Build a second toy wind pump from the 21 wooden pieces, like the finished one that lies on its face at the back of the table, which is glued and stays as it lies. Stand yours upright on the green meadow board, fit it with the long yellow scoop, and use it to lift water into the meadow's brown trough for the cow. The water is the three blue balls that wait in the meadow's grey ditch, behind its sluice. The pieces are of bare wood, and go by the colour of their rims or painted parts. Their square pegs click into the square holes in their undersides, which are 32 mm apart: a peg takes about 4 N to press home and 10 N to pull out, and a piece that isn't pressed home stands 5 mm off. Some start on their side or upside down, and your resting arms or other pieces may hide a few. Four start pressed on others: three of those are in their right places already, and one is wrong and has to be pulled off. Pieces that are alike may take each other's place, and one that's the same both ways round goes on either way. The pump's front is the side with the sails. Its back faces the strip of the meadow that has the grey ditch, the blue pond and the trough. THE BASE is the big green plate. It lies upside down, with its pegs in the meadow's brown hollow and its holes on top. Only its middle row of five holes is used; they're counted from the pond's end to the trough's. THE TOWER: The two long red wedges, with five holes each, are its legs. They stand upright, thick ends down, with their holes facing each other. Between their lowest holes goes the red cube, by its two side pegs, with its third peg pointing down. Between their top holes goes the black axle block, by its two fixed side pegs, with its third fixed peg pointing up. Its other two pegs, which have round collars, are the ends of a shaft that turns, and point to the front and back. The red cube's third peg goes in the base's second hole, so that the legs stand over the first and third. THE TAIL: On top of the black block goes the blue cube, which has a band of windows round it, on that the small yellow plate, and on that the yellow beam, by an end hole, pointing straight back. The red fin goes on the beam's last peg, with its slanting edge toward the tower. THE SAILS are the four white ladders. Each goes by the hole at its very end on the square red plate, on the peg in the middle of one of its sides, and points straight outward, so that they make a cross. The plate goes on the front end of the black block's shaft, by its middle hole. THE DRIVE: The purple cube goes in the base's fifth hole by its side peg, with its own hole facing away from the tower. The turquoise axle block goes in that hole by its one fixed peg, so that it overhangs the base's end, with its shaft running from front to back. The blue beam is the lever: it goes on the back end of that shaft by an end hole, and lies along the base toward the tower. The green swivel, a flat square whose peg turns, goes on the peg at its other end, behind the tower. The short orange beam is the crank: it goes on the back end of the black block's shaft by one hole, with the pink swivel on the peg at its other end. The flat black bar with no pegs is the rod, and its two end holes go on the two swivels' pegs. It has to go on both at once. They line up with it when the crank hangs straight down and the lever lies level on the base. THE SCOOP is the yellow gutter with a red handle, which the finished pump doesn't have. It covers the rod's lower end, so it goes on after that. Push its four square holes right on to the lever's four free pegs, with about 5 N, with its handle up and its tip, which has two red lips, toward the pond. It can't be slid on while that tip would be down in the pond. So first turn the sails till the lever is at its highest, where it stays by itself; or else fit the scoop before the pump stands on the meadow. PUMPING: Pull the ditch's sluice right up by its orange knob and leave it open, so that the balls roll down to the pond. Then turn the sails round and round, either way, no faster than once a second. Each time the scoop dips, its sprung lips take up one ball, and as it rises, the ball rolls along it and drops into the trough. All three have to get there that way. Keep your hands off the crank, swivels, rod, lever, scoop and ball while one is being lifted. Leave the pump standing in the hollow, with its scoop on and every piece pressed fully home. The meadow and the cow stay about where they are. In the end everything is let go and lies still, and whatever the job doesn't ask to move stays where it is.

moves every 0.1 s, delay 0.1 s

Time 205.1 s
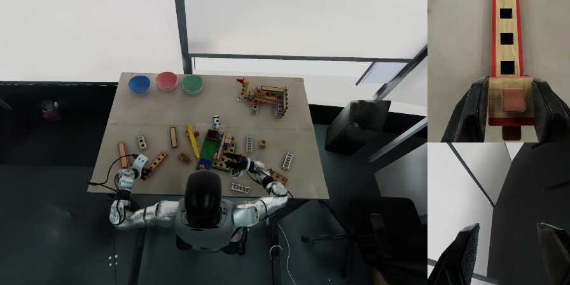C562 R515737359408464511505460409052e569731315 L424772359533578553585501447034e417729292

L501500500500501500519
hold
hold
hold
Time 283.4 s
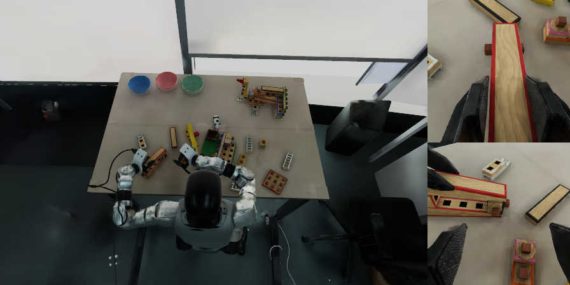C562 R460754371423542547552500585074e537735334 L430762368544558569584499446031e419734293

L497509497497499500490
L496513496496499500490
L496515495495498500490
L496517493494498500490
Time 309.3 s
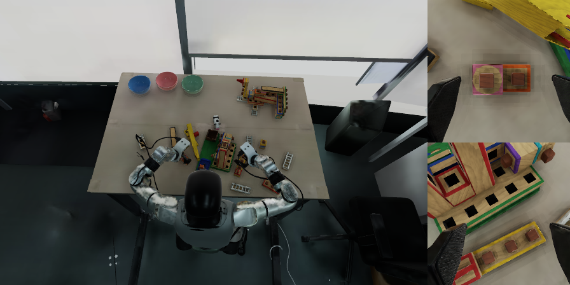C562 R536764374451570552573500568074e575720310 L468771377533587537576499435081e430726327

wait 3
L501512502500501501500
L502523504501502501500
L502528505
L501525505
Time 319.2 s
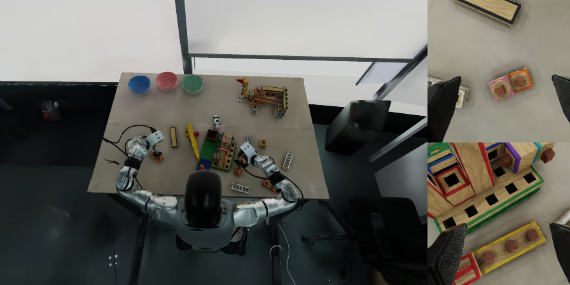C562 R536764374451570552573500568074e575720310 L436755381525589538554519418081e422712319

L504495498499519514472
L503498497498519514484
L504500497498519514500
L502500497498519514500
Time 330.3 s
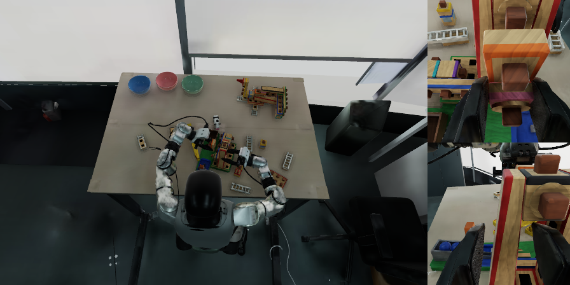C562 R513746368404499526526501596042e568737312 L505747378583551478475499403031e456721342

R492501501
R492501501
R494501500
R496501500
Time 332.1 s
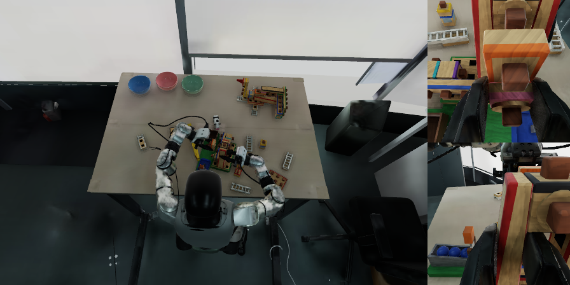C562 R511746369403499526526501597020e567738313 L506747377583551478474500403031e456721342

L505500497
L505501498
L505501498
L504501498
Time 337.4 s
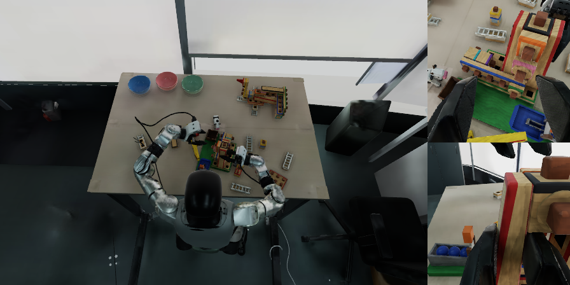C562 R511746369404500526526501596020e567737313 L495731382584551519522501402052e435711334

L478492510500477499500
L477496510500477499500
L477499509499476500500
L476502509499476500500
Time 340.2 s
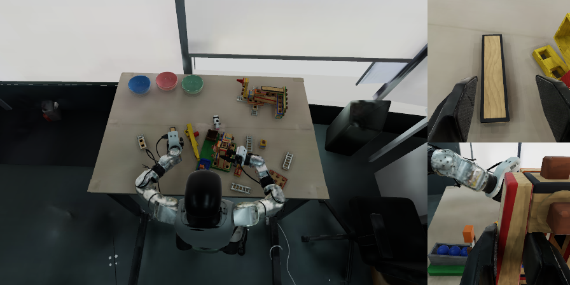C562 R511746369403500526526501597020e567737313 L454768402488550586599498515052e433736326

L489510501500497503500
L490508501500497503500
L491506500500498503500
L491503499500499504500
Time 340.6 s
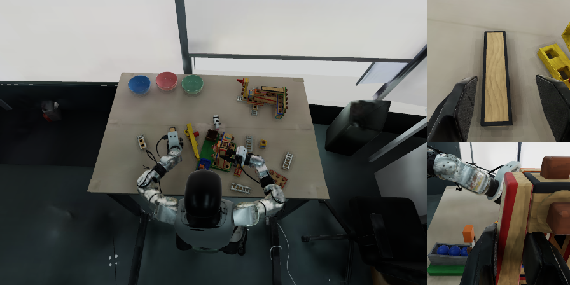C562 R511746369403500526526501597020e567737313 L453771403486551585598498517052e434737326

L492502499500499503500
L492502498500499503500
L492502498500499503500
L494501499
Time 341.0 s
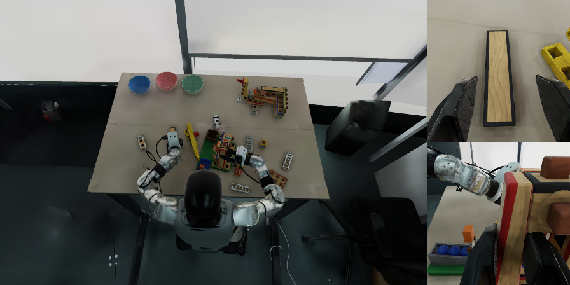C562 R511746369403500526526501597020e567737313 L452771403485550585598500518052e434737326

L497499500
L498500500
hold
hold
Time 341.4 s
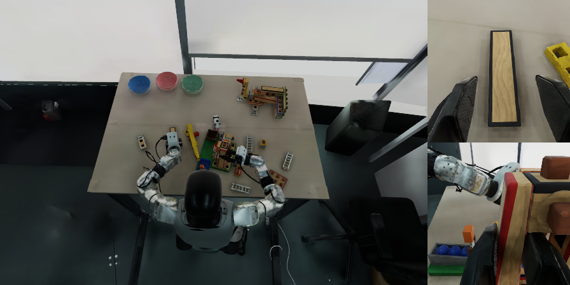C562 R511746369403500526526501597020e567737313 L452771403484550585598501518052e435738326

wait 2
L497510504501499500500
L495519508502499499500
L495522510
L495519510
L496514508
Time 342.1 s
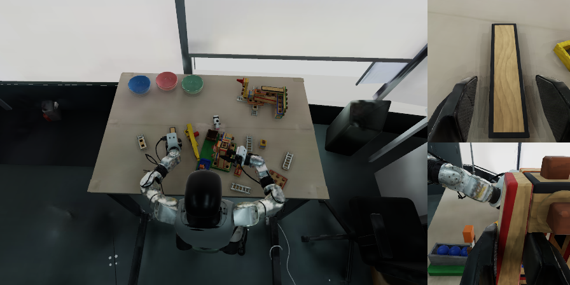C562 R511746369403500526526501597020e567737313 L450778405484549585598499519052e438740327

L498510508
L500505505
L501502503
L502500501501501500460
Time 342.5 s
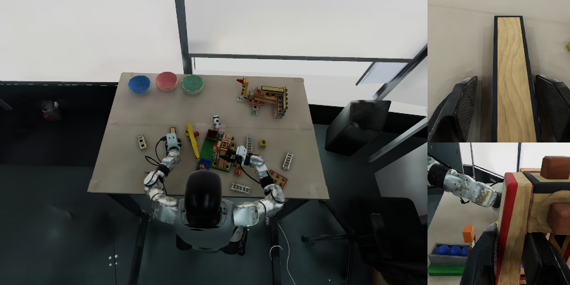C562 R511746369403500526526501597020e567737313 L449781407483549585598499520052e440741328

L503499501501501500460
L504499501501501500462
L504500500500501500469
L503500501500501500469
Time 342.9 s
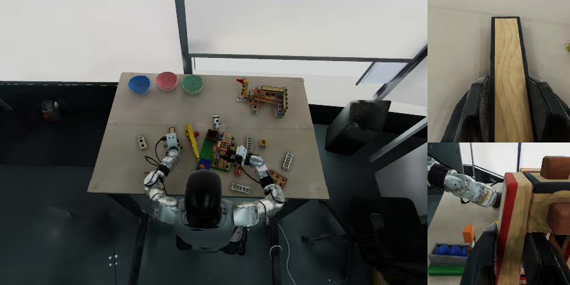C562 R511746369403500526526501597020e567737313 L449780407483548586598499519031e440741328

L503500501500501500469
L502494500
L500489500
L501481500
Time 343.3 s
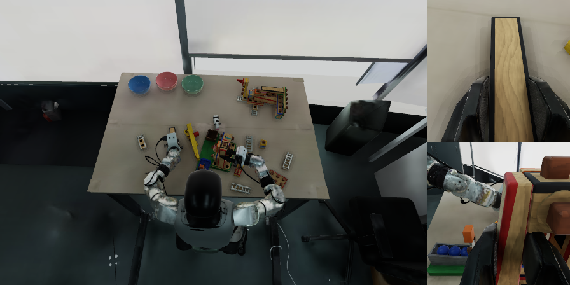C562 R511746369403500526526501597020e567737313 L450779407484548586598501518031e440740328

L501476501
L501482501
L502491500
L501497500
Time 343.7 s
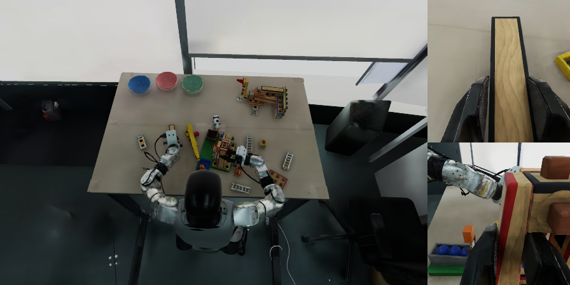C562 R511746369403500526526501597020e567737313 L450774407484548586598501518031e437738328

L499497501
L498498501
L499498501
L499498500
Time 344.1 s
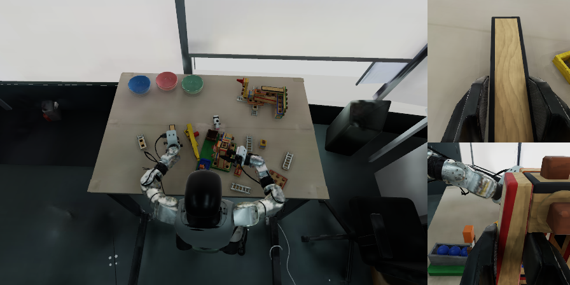C562 R511746369403500526526501597020e567737313 L450773407484548586598500518031e437738328

L499498500
hold
hold
hold
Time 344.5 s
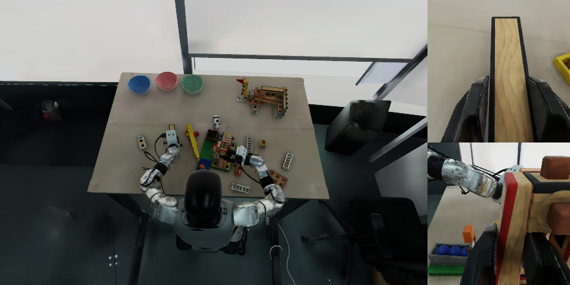C562 R511746369403500526526501597020e567737313 L450773407484548586598500518031e437738328

R499500500500500501521
R500500500500500501521
R500501500500500500517
R501504500
R501504500
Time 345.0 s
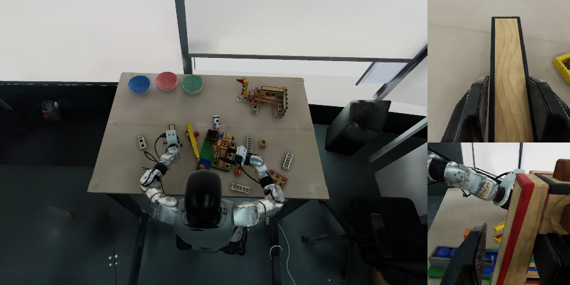C562 R510745368403498525525499597039e567738313 L450773407484548586598500518031e437738328

R501504500
R500503500
R500502500 L504490497500503499490
R500502499 L509480494500506497490
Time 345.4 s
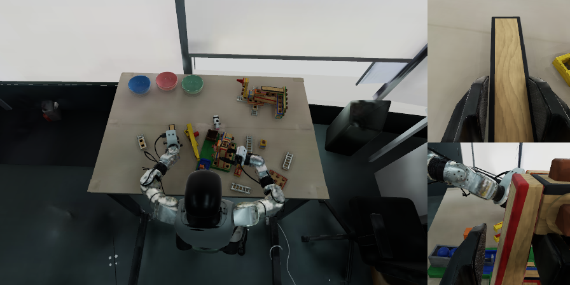C562 R511745368403499525525500597039e567738313 L450772407484548586598500518031e436737328

L515470490500509495490
L520467489499510494490
L516475491500508495490
L517475491500509494490
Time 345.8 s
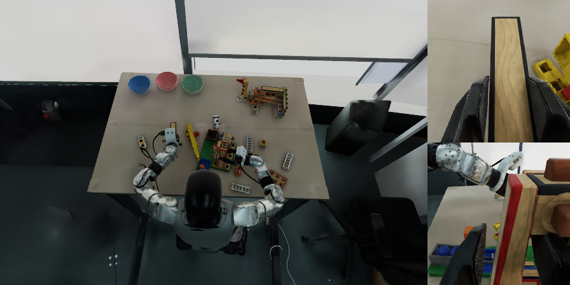C562 R511746368403499525525500597039e567738313 L454761404495549587600495508031e431732326

L516471490500509494490
L514475491499508495490
L518475489499510494490
L519473487499512493490
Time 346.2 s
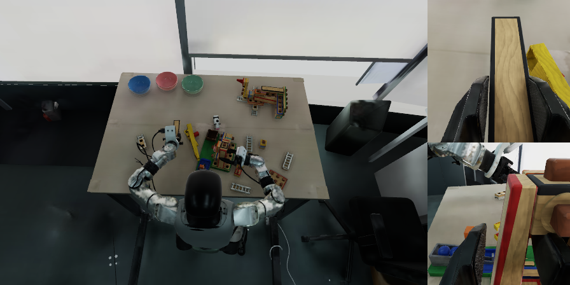C562 R511746368403499525525500597039e567738313 L458752401506549587599490498031e428728324

L515479490500509494490e496499495
L517482489500510493490e498503496
L518480487500511493490
L520475485501514493490
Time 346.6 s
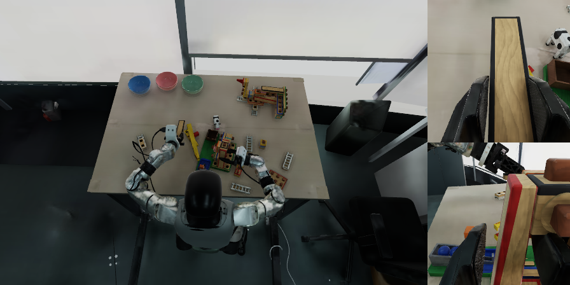C562 R511746368403499525525500597039e567738312 L463744396521548585597483486031e426726323

L522477483500515492490
L523480483500515491490
L523482483499514491490e499504498
R511500498 L523484483499514490490e501507499
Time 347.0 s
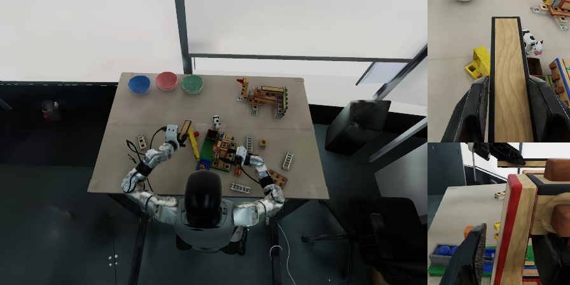C562 R511746368403499525525500597039e568737312 L471737390540546579591474469031e424724321

R522500496 L521485483500514491490
R532495494504500497500 L520485483500515491490
R535491493509501493500 L520487483500515491490
R529487493514500490500 L520489483499514491490e504509502
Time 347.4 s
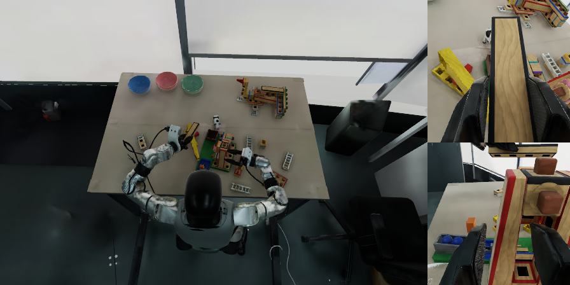C562 R520745366404503527526494596039e570735309 L479732384558541570581465453031e425726321

R520485493516500490500 L520489483499514491490e507514505
R514486493517499488500 L521490482499515491490
R513488493516499487500 L518490484499514492490
R511488493516498487500 L518493484499514492490
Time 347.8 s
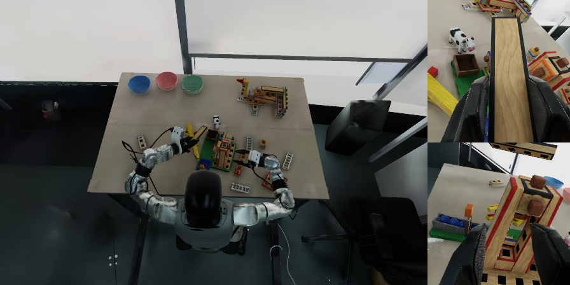C562 R527740363404512527522471593039e574729305 L486728378573535558568458440031e426729322

R511489493516498487500 L519493483499514491490
R510489493516498487500 L519494484499514491490
R509490492516498486500 L520495484499514492490
R507491492515497485500 L520497483499514492490e511513507
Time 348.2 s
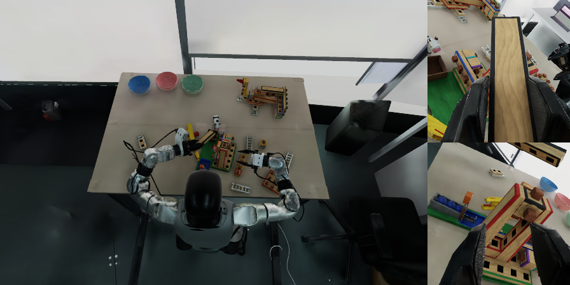C562 R530735360407524527513451586039e577723303 L493725371586527543551452429031e428731324

R506491492514496485500 L519498484498514492490e513515507
R506492492514495485500 L518500484498514492490
R506494491513495485500 L517502485499513493490
R505495491513495485500 L519504484499513492490
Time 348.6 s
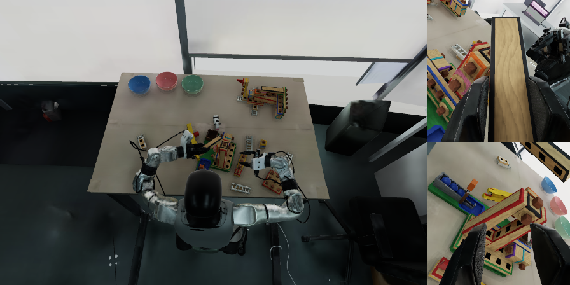C562 R532732356411537526496436577039e578716300 L500724365594519528533448422031e432735326

R504495491513495485500 L519508484498514492490
R504496492513494485500 L520514483498515492490
R504496492512494485500e500489494 L520518483499515492490
R503498493511494486500 L518523485499513493490
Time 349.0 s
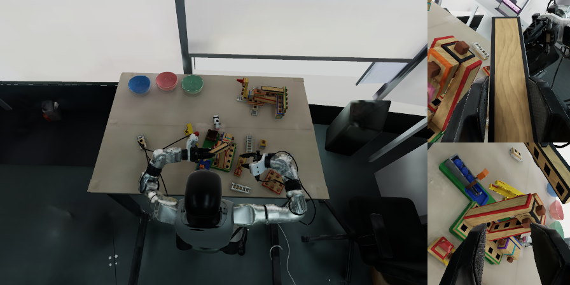C562 R532731353417550525477428565039e578711298 L507727358599509510513444418031e436740326

R502499494509495487500 L516524487499511494490
R501499496508496488500 L514522489499509495490e512516495
R502500499504499493500 L509515493499506497490
R498504502502500496500 L507512494499505498490
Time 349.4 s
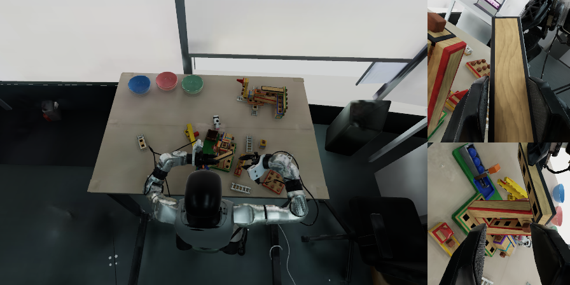C562 R532730350423559525461426556039e578708297 L511733354600503499501444417031e439745324

R495507504501501498500 L506512494499505498490
R495509504501501498500 L507513494498505497490
R497510503 L507512494498504497490
R497508504500502498500 L506510494498504498490
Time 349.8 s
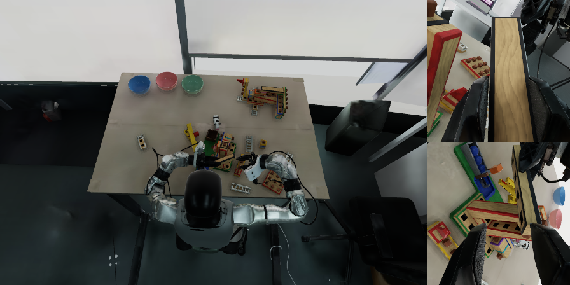C562 R529732350424560525459426553039e578709297 L513737353600501494496444417031e441746324

R497507504 L506509494499504498490
R497507504500501499500 L506508493499505497490
R498508504 L507508493499505497490
R500506504 L505505493498504498490
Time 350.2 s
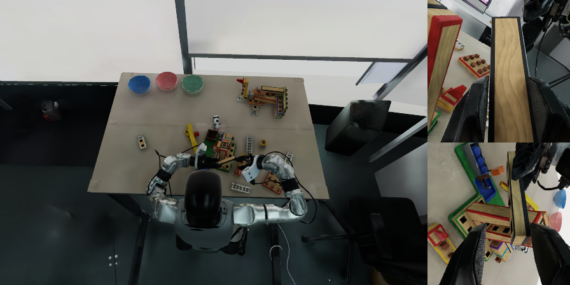C562 R527733351424561525457425551039e578710298 L514739352600500491492444417031e442747323

R502505504498503499500 L504503495498502498490
R503502503 L502502497
R503502503 L502502497
R503503503 L502502497
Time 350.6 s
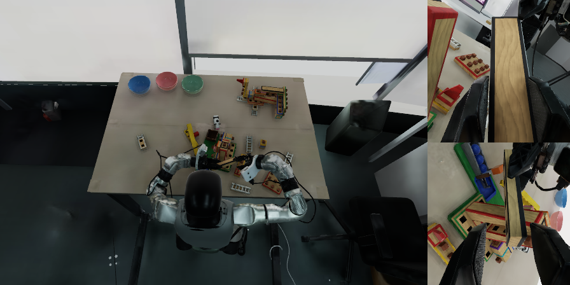C562 R527734351425561525457426552039e578710299 L514740352600499490491444418031e442748323

R503503503 L502502497
R502502502 L502501497
R502501501 L501501498
hold
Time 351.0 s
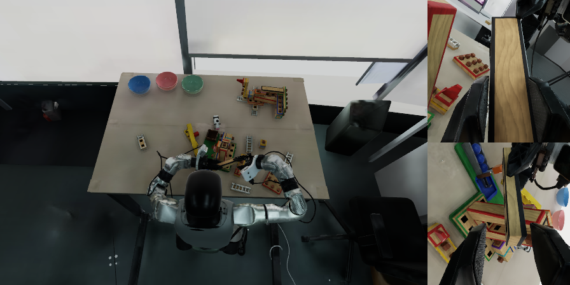C562 R527734351425562525457427553039e578710299 L515740351599498490490443418031e442748323

hold
hold
hold
R493503504501500499500
R488507507
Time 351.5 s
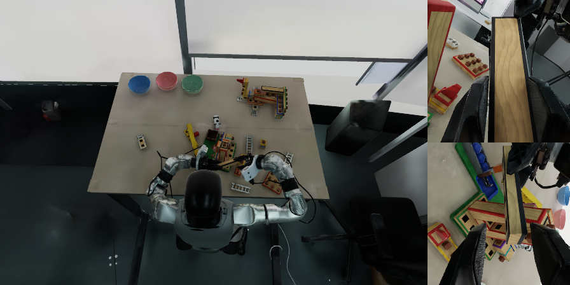C562 R527734352426562526458427553039e578711299 L515740351599498489490443418031e442748323

R485510507499500498500
R491510504497500498500
R493509502498500498500
R494509501
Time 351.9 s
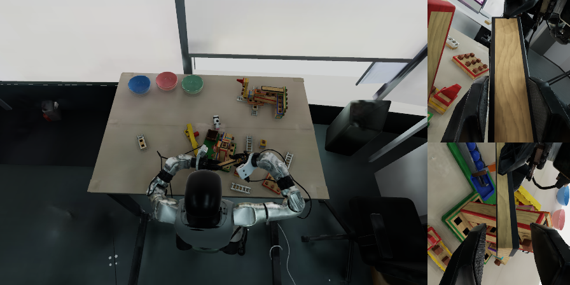C562 R523736355426563526457427554039e578714303 L515740351599498489490443418031e442748323

R493508501
R492507502
R494504501
R494504501
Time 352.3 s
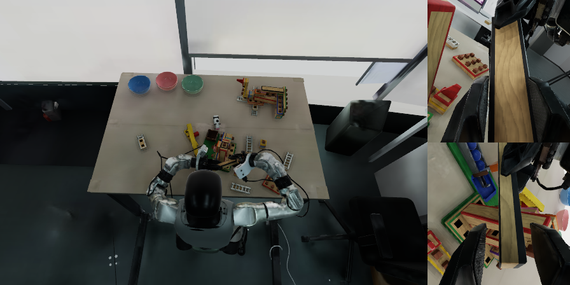C562 R521739355427563526457428554039e577716304 L515740351599498489490443418031e442748323

R494505500
R493505501
R495504500
R497501500
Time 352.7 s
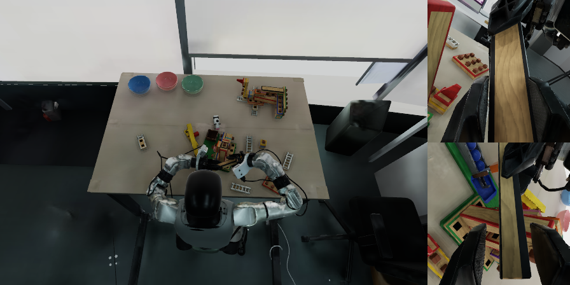C562 R520740356427563526457428554039e577717305 L515740351599498489490443418031e442748323

R498500499500499499461
R498500499500499499461
R498501498500499500474
R498500498500499500485
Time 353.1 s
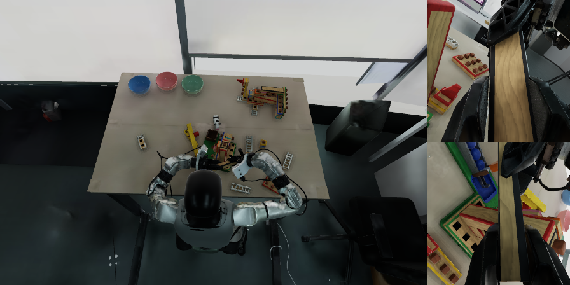C562 R520740356428564526456428554015e577717305 L515740351599498489490443418031e442748323

R498500498500499500485
R498500499500499500485
hold
hold
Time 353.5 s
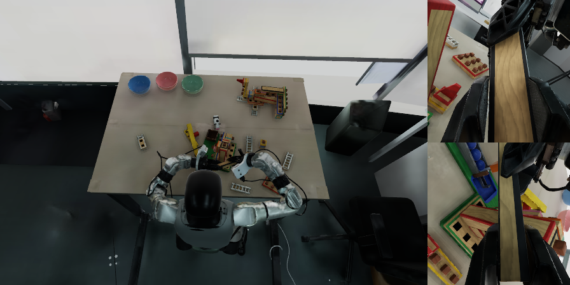C562 R520740356428564526456428554015e577717306 L515740351599498489490443418031e442748323

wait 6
L500499500500500500523
L500499500500500500523
L500499500500501500519
hold
